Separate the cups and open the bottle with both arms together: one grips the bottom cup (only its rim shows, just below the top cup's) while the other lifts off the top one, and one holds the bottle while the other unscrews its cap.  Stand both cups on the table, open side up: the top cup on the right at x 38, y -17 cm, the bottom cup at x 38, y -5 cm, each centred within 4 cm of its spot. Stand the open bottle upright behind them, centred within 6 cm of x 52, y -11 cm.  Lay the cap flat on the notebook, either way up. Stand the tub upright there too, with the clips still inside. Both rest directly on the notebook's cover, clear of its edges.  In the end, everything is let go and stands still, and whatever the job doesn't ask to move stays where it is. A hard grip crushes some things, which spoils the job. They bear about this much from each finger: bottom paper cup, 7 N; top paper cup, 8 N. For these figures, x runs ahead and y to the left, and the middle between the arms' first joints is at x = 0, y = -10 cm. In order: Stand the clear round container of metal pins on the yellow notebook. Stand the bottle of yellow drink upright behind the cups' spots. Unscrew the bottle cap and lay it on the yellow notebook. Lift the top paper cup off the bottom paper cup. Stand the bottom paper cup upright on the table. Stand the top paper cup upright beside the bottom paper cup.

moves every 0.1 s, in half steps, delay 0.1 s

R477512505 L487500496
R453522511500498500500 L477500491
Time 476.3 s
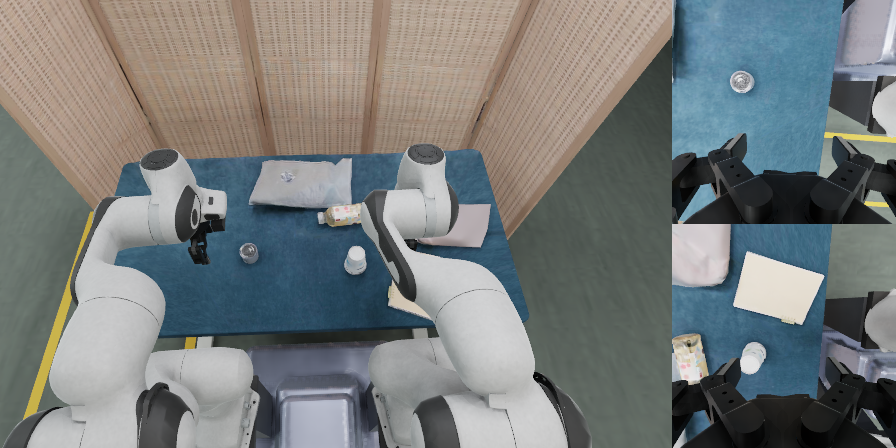C558 R545730375501600497507497400085e552644260 L420731371502600497509497400085e428644255

R428534516500496500500 L462500487
R408546521 L451500483
R402552522498496502500 L447502479
R402556522 L446502475
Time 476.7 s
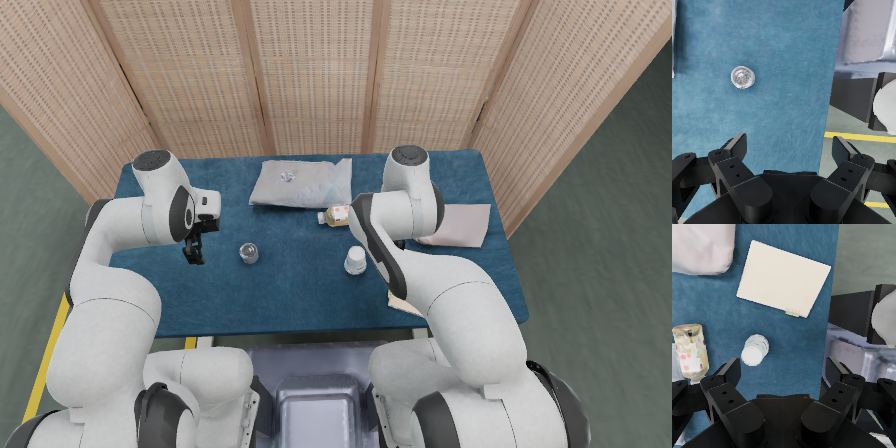C558 R536733377502600498509498400085e552643262 L416731371502600497510497401085e428644255

R404556522498496502500 L448504473
R406552523 L449506471
R404550524498498502500 L449506469
R400548524498498502500 L451506467
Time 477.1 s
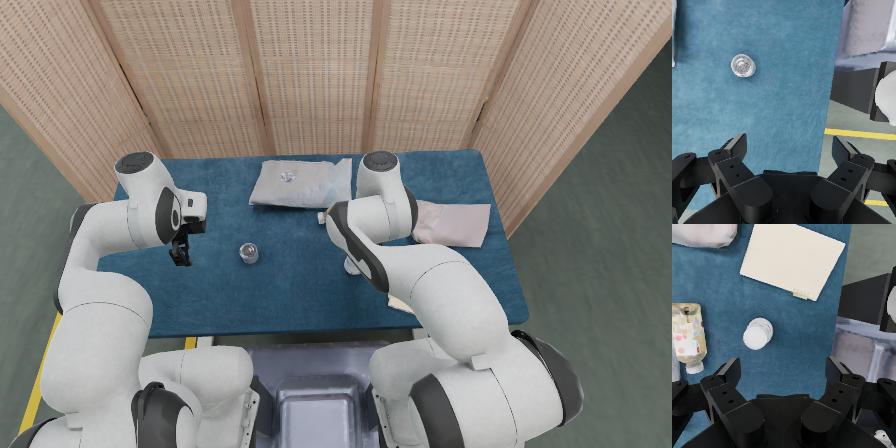C558 R524740380502600499512499401085e551640270 L409730370502600498510498401085e428644254

R401548526 L451506467
R399548526498498502500 L451506465
R399548526496498503500 L453506464
R401548526496498503500 L453506464
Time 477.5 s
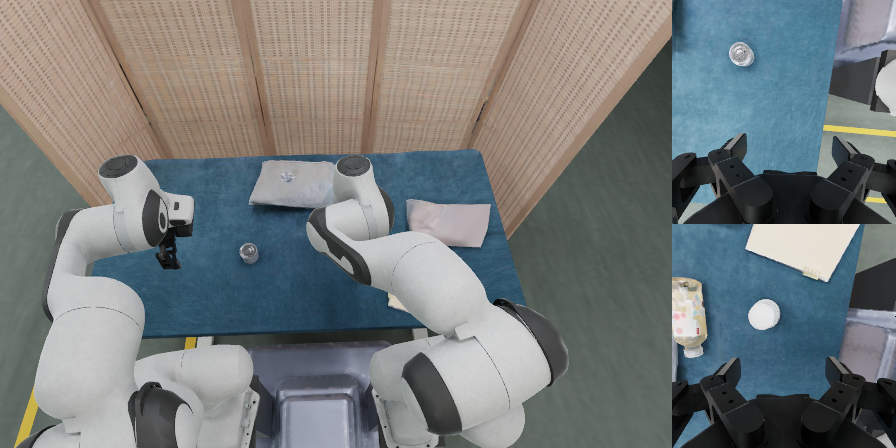C558 R511746382502600500515499401085e549638279 L402730368502600499510498401085e428645253

R399550526496498503500 L453506464
R399552528497498505500 L453506464
R399552528496498503500 L455506464
R399552528498498502500 L455506466
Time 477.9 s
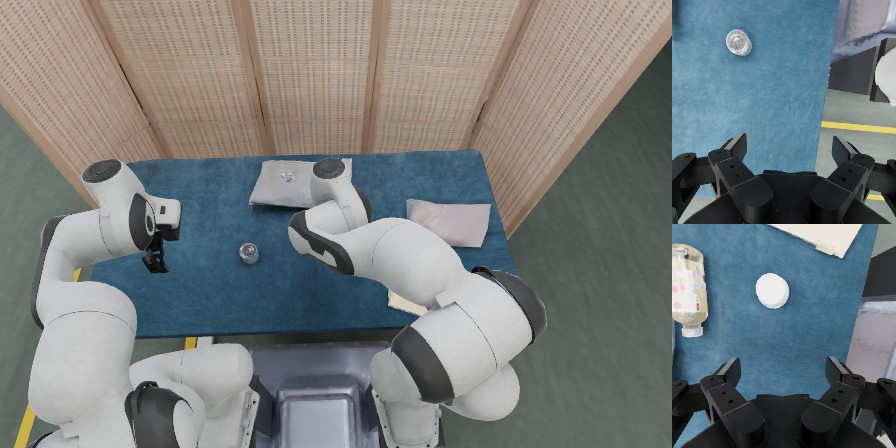C558 R498752385501600500517499401085e545637290 L395730365502600499510498401085e429645253

R399552528498496500500 L455504466
R403552530 L455504466
R403552530500496500500 L466502472
R403554532500496500500 L479502479
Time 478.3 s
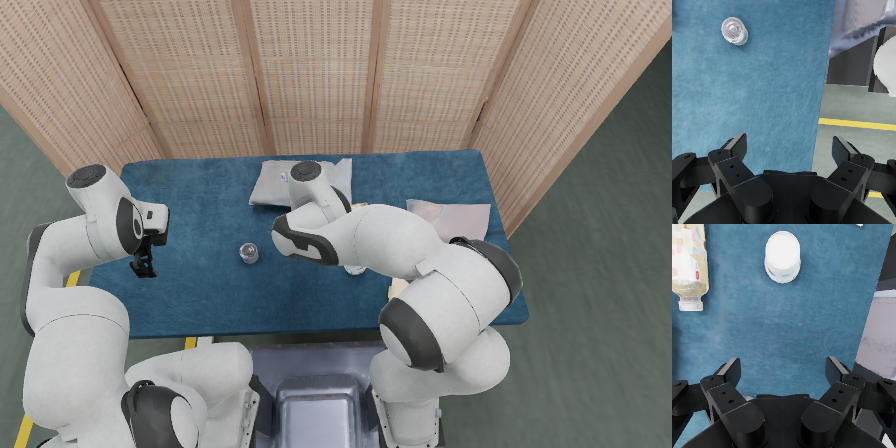C558 R483758388500600499520499402085e541637304 L388731362502600498510498401085e429645253

R403554532 L490500483
R403554530498496498500 L496500486
R401554530498496500500 L496500486
R401554530500496500500 L496500486
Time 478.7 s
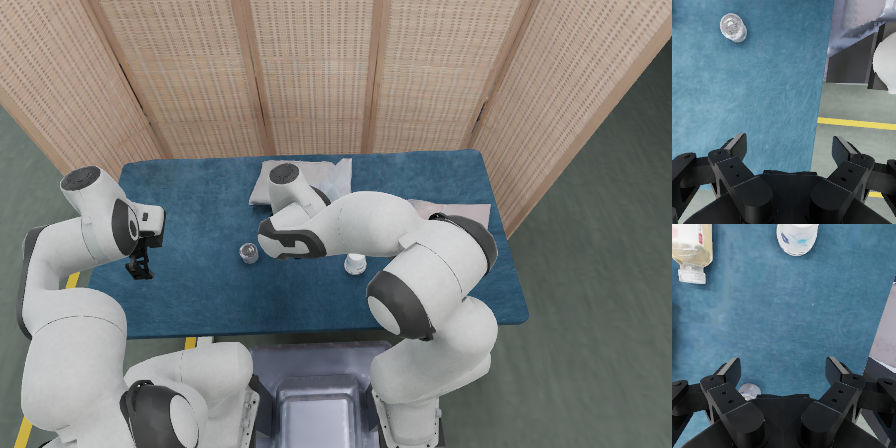C558 R470764391500600499522499403085e536640316 L387731362502600498510498401085e429645252

R400556532 L496500488
R400556532500496500500 L497500490
R399556530 L497498494
R400556532500496500500
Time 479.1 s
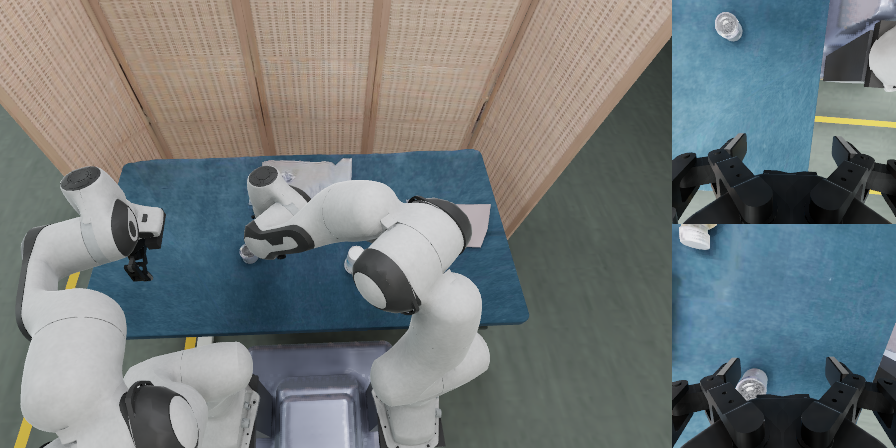C558 R458770394500600499524499403085e531644325 L387731360502600497509497400085e429645252

R401556532
R408554533500496498500
R431544528
R443540526
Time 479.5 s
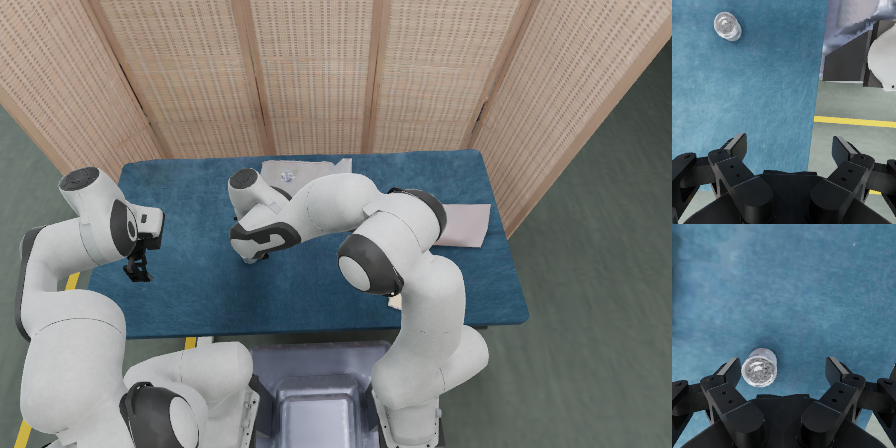C558 R443776397499600499527500404085e525652335 L386731360502600497509497400085e429646252

R455534525501498496500
R461530524
R464526519
R470524516
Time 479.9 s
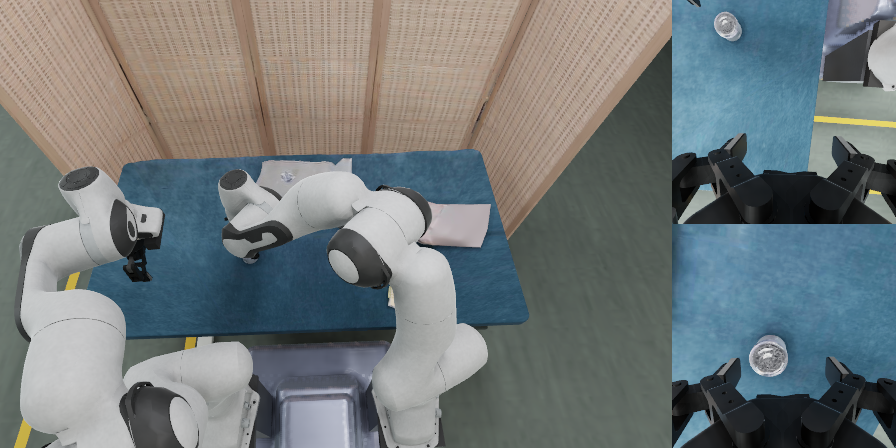C558 R438779399498600499528500404085e521656340 L386731360502600497509497400085e429646252

R476522514
R480520513
R482520513
R484518512
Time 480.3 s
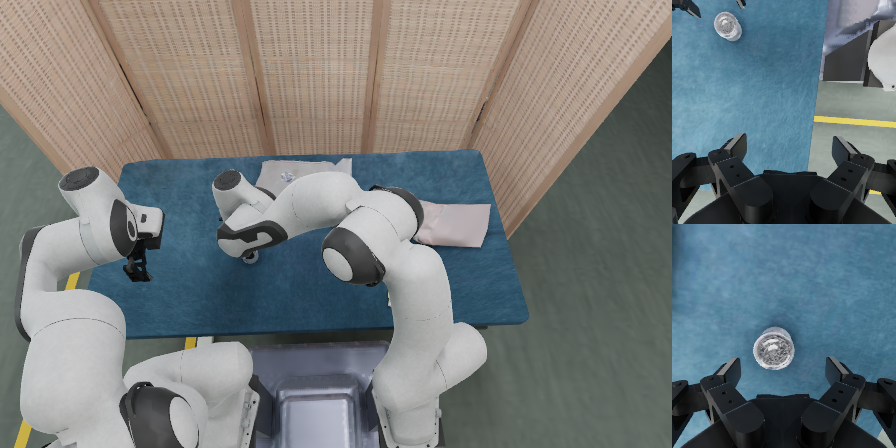C558 R434781400498600499529500404085e519659342 L386731360502600497509497400085e429646252

R486518512501500494500
R490516512
R495514509
R499512508
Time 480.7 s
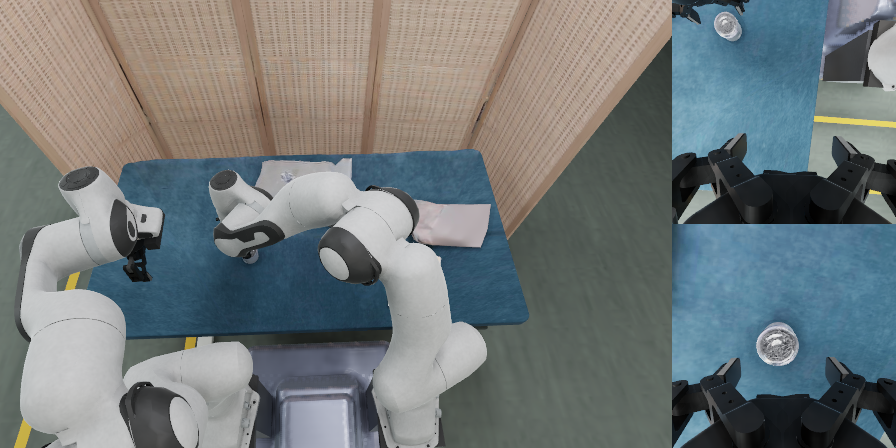C558 R431782401498600499529500404085e517660343 L386731360502600497509497400085e429646252

R501510508
R503508506
R503508506
R501508504
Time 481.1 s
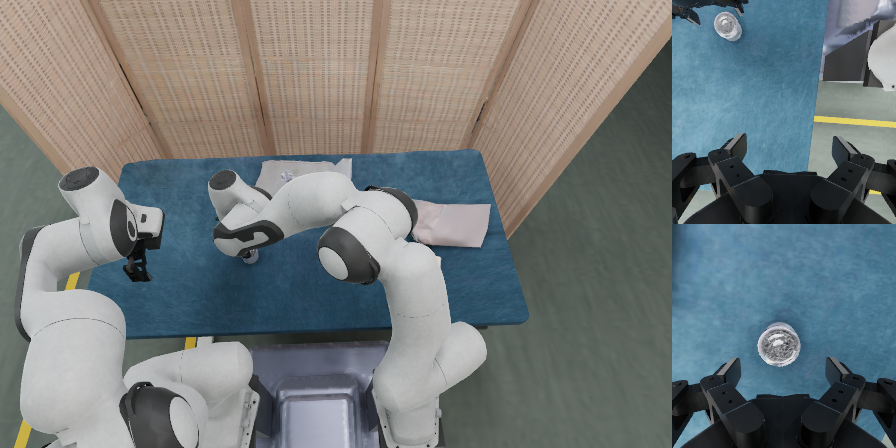C558 R431783401499600499529500404085e517661343 L386731360502600497509497400085e429646252

R500506502
R500504502
hold
hold
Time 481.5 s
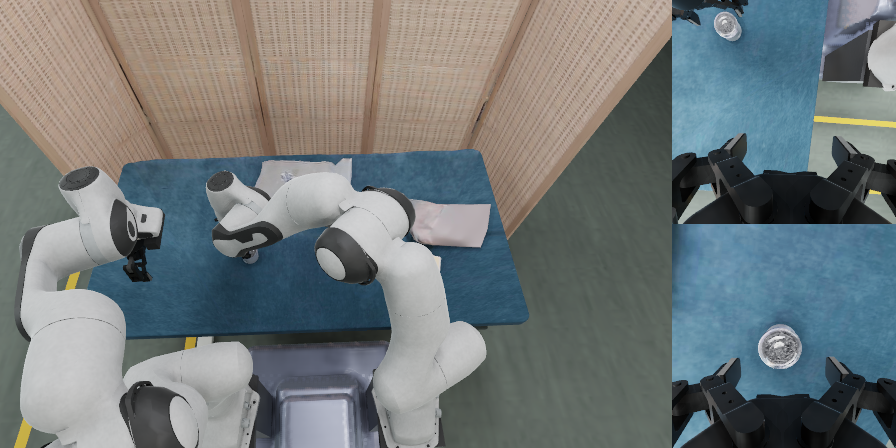C558 R431784401501600500529499404085e516662343 L386731360502600497509497400085e429645252

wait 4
R500516500
R500534500
R500556502
R499568504
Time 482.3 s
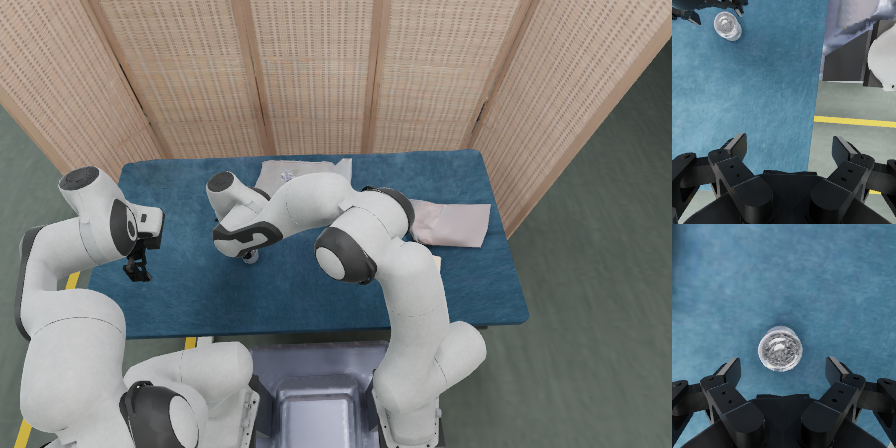C558 R432786401502600499529499404085e515663345 L386731360502600497509496400085e429645252

R493570507
R491552507
R489542510
R487532510503500506500
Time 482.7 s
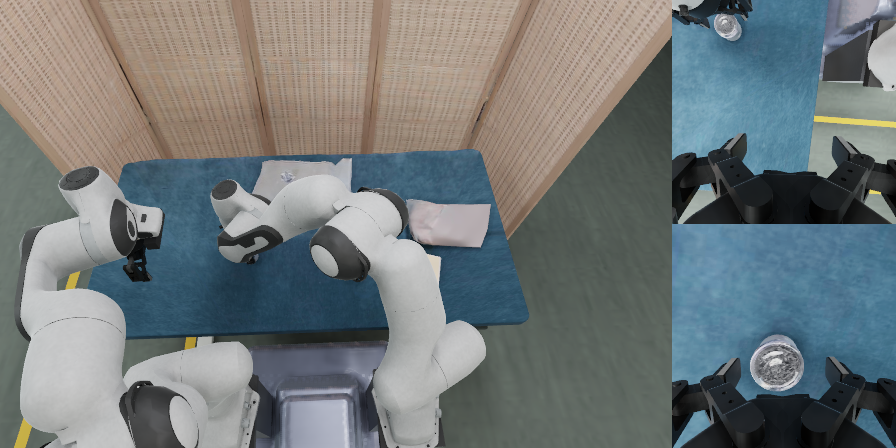C558 R433794401503600498529498404085e513667347 L386731360502600497509496400085e429645252

R487528510503500506500
R489526508503500506500
R489526508
R489524508
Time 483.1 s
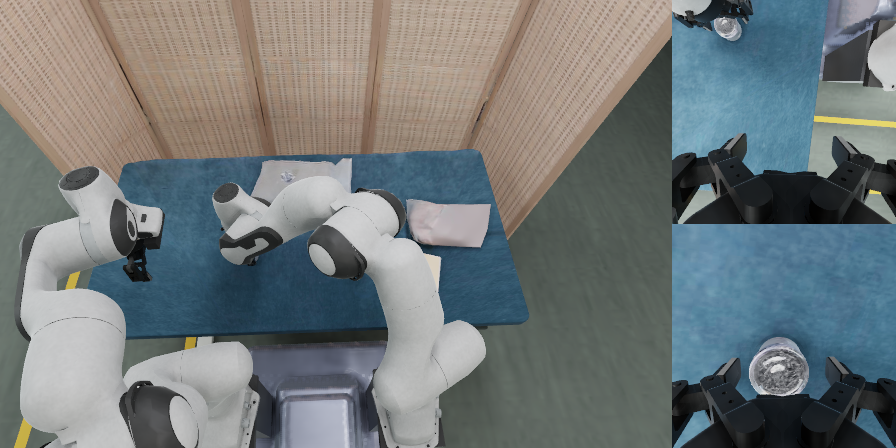C558 R433798402502600498529498404085e512669348 L386731360502600497509496400085e429645252

R489524508
R489524508
R491518505
R491512505
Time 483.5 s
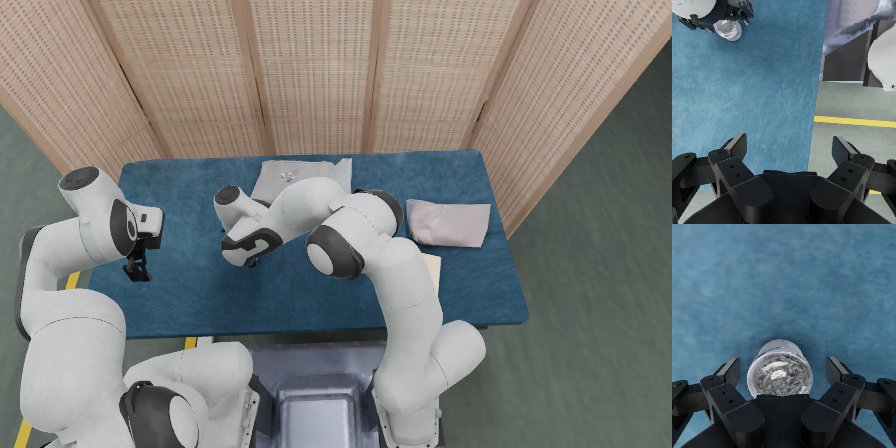C558 R433801402502600498529498404085e511670349 L386731360502600497509496400085e429645252

R491506505
R491502507
R491502507
R493502505
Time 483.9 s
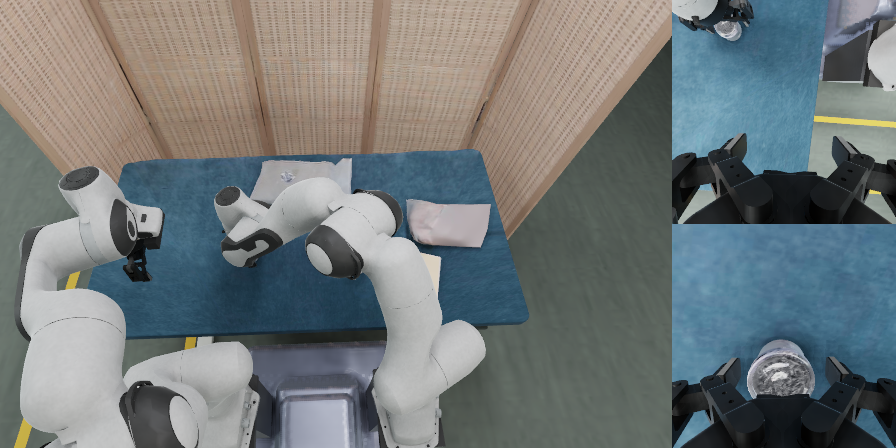C558 R432802402501600499529499404085e511671349 L386731360502600497509496400085e429645252

R496504503
hold
hold
hold
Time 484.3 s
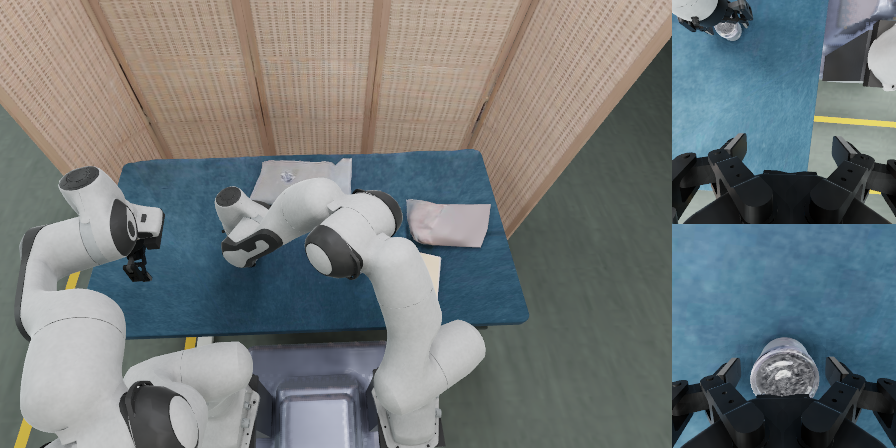C558 R432802403500600500529500404085e511671350 L386731360502600497509496400085e429645252

hold
R500498500500500500460
R500498500500500500460
R500498500500500500460
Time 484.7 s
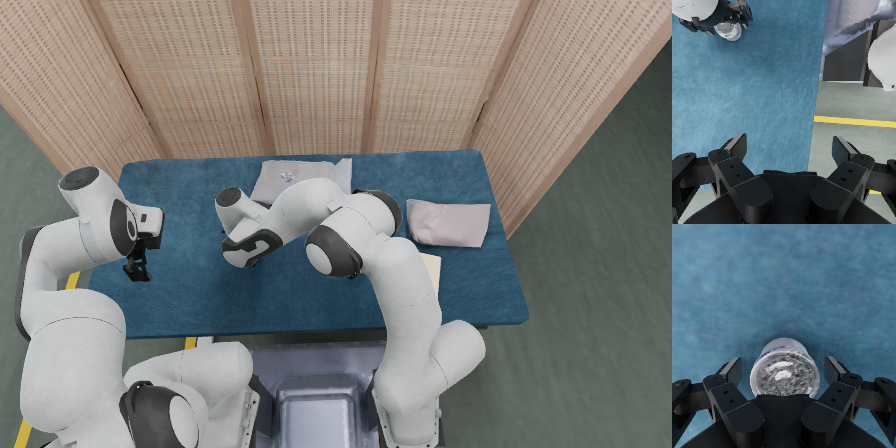C558 R432803403500600500529500404077e511672350 L386731360502600497509496400085e429645252

R500498500500500500467
R500498498500500500476
R500498498500500500485
R500498498500500500488
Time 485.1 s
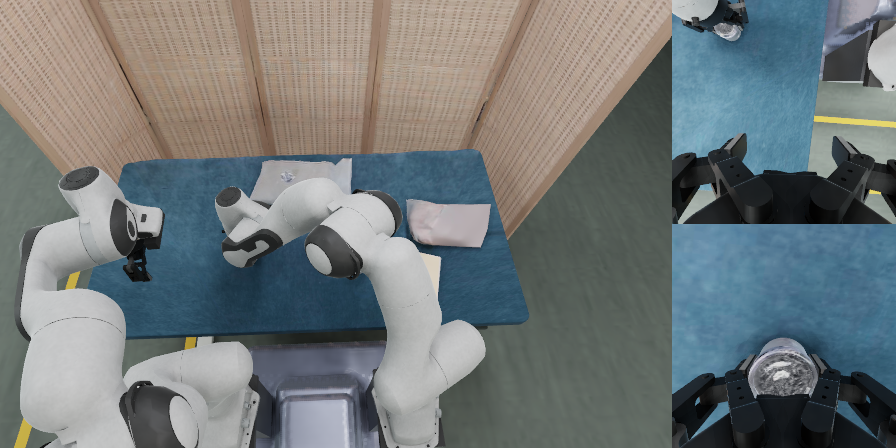C558 R432803403500600500529500404052e511671349 L386731360502600497509496400085e429645252

R500498500500500500488
R500498500500500500488
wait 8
R500470500
R500440500
R506412497
R513392492
R518388485
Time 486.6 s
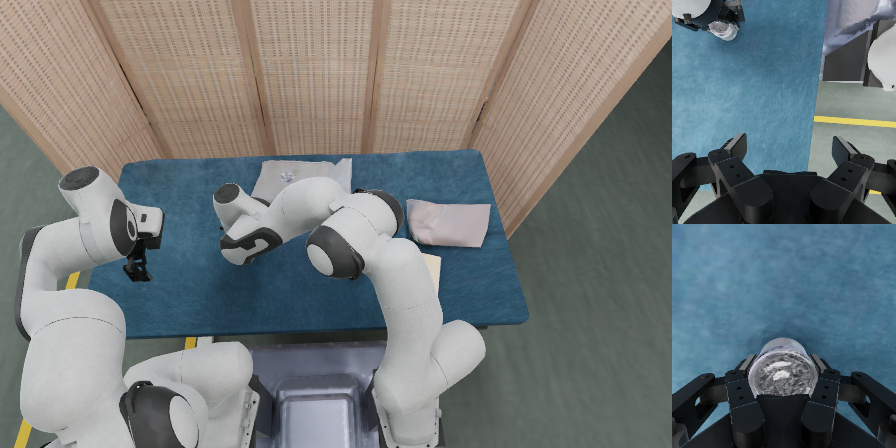C558 R431797404500600502529502404052e512669348 L386731360502600497509496400085e429645252

R545402475494500499490
R572420468494500499490
R582444464492498499490
R599464458492498499490
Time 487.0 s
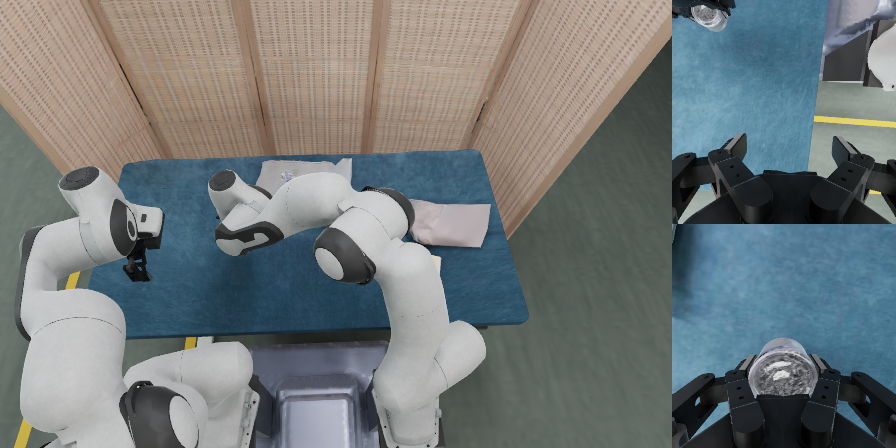C558 R433783405500600504528503404052e516661343 L386731360502600497509496400085e429645252

R609476454492496499490
R614482452492496501490
R591486457494496503490
R591486459494498503490 L516504510
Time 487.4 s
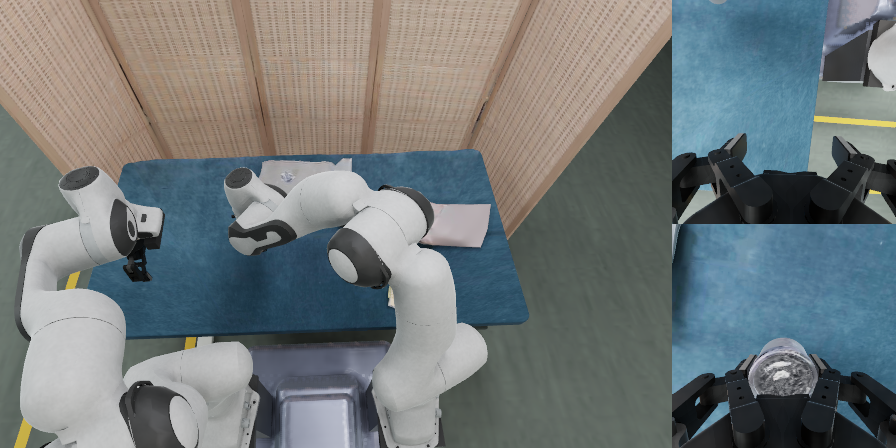C558 R446780403502600502528501404052e523655339 L386731360502600497509496400085e429645252

R593486459497498505490 L529508520502500498500
R599484458497496505490 L541514531501498496500
R584486462497496505490 L536514527
R589484461 L544522538501498496500
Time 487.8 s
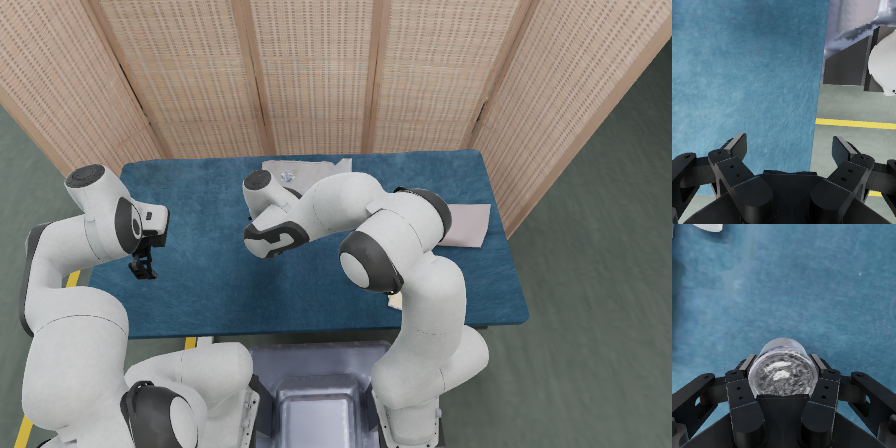C558 R458779400502600501528500404052e528650334 L390731362503600497508496400085e429645253

R591484461 L553526549503498494500
R599484460 L565530560503496494500
R584486464 L554526551501496496500
R588486463 L554528553501496496500
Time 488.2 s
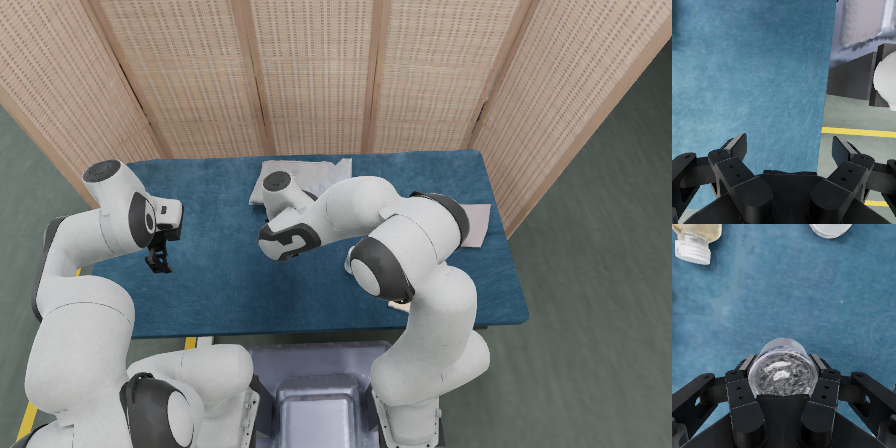C558 R470778397502600500528500404052e532645328 L398733367507600497508497400085e427644256

R589486461 L556528557503496494500
R599486460 L563526564503496494500
R584488466 L550522554503496495500
R588486467 L550522558501496496500
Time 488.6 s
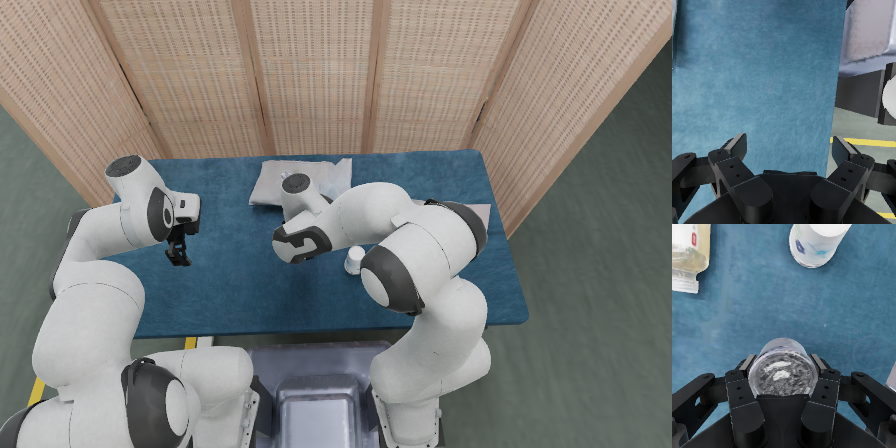C558 R483777394501600499528499404052e537642321 L409737374510599498508497400085e425641262

R592486467 L555522561503496494500
R600486466 L562524566503494494500
R585488470 L550522556501496496500
R589488469 L552524557501496496500
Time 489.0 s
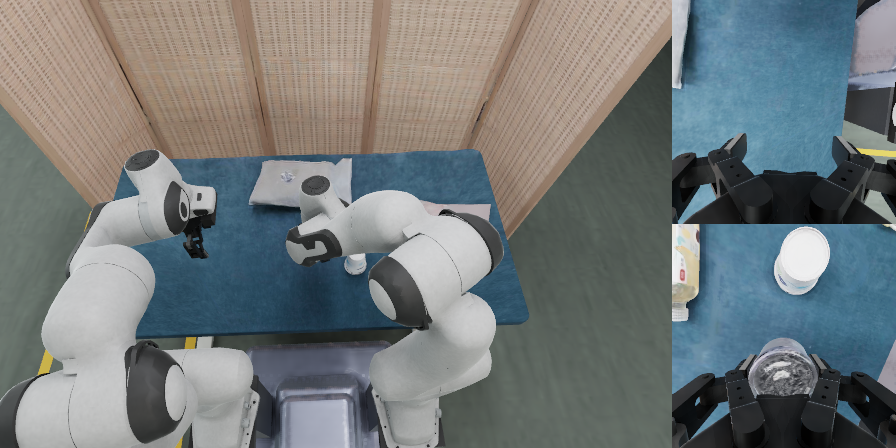C558 R495776391501600499528499404052e540639314 L418740381513599498509497400085e424639268

R591488469 L555526563501496494500
R600488468 L562526568503494494500
R583490472 L549524558503496495500
R587490470 L551526560503496495500
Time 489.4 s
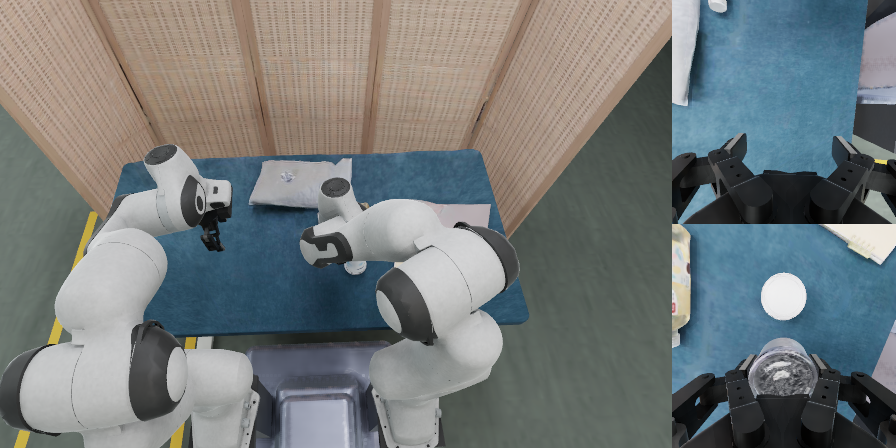C558 R505775389502600499528499404052e542638309 L426742387516599499509497400085e424638275

R589490469 L555526563503496494500
R596490466 L562526568503494494500
R581490470 L551522560501494496500
R585490470 L551526561501494496500
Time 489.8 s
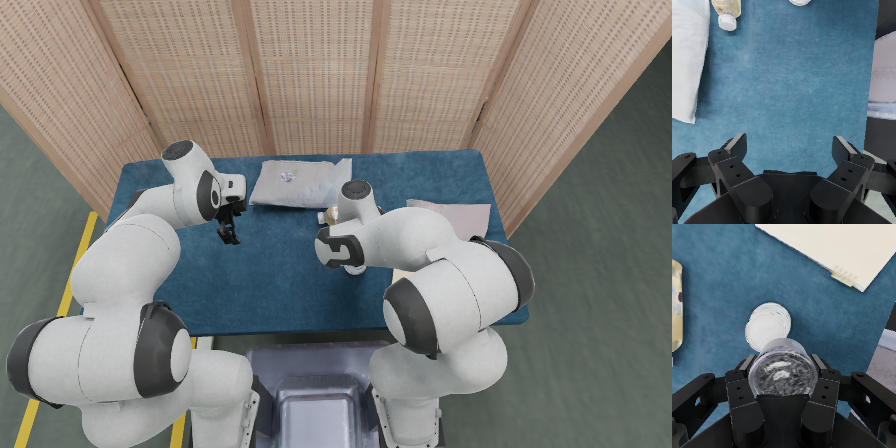C558 R517774387502600499528498404052e545637303 L435745393519598500509498400085e424637283

R586490468 L556526565503494494500
R594490467 L562528570503494494500
R578492469 L549524560503496495500
R582490468 L551526561501496496500
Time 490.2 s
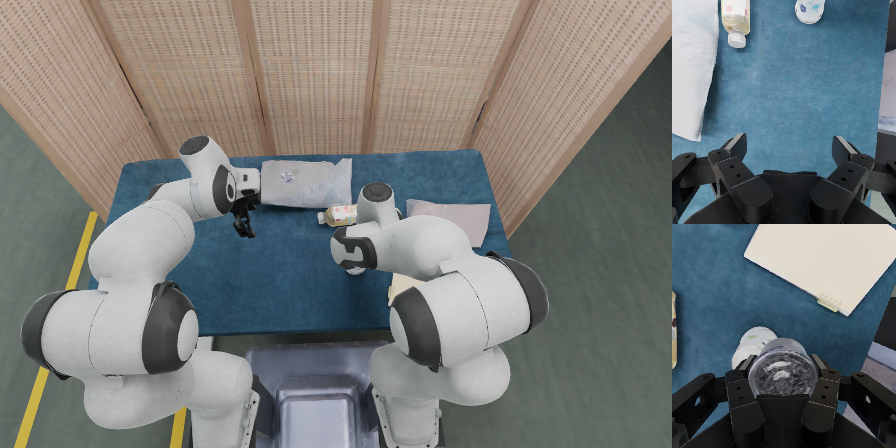C558 R529773385501600499528499404052e547636297 L445747400522597500510498401085e425636291

R584490466 L554528565503496494500
R594490465 L563528572503494494500
R580492467 L549526562503494495500
R584492466 L552528565503494495500
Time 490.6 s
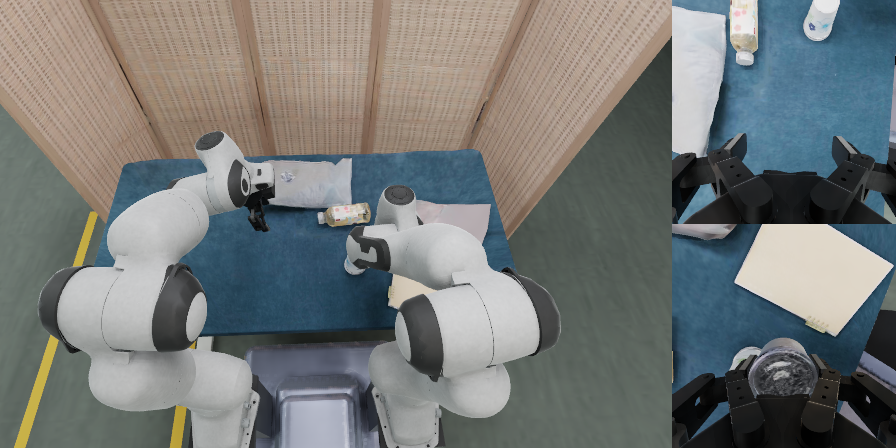C558 R540772383500600500527500404052e549636292 L454750407525597501510498401085e427637299

R588490463 L554528569503494494500
R598490462 L561530574503494494500
R580492465 L547526564503494495500
R574502465 L552528565503494495500
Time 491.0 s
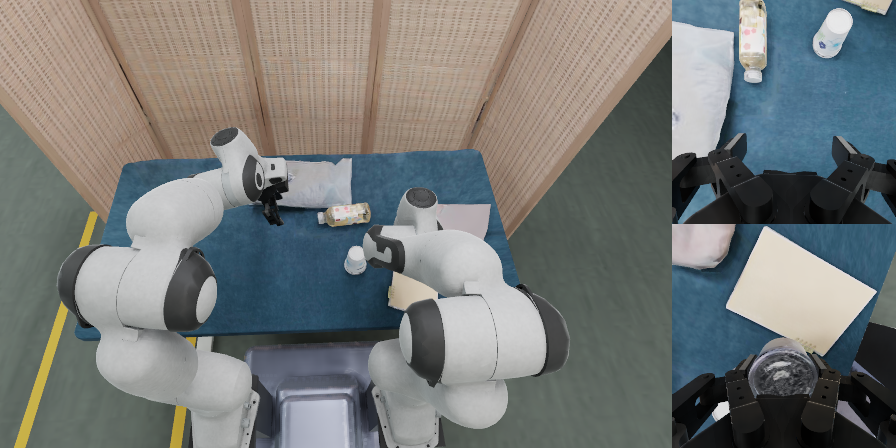C558 R554771380500600501527501404052e550636288 L464753414529596501510498401085e430638308

R566512466 L556530569503494494500
R568522466 L563530576505494493500
R555520472 L548526566503494495500
R545538477 L550528568503494495500
